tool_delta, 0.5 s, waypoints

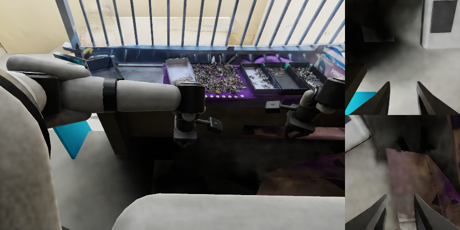R 410 475 365, 0 100 1, 47 -1 88, 32. L 41 483 334, 0 100 0, -4 0 -100, 32. Base. Camera 549, 0 72 69, 100 -1 0

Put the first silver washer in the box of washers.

R501500500498500501499 L500500500500500500499 B525498494
